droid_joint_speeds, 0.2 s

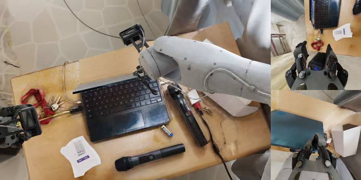R joints -147 58 145 -92 33 36 49, 505 -153 188, 28 5 -96, 24 -97 2, 0. L joints -44 -14 36 -116 33 -45 -23, 412 215 276, 32 -53 -79, -93 0 -38, 62. Camera 212 -29 1104, 24 -7 -97, -27 -96 0

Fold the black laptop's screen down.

[0.07, -0.30, -0.10, -0.64, -0.16, -0.03, -0.20, 1.00, 0.00, 0.00, 0.00, 0.00, 0.00, 0.00, 0.00, 0.49]
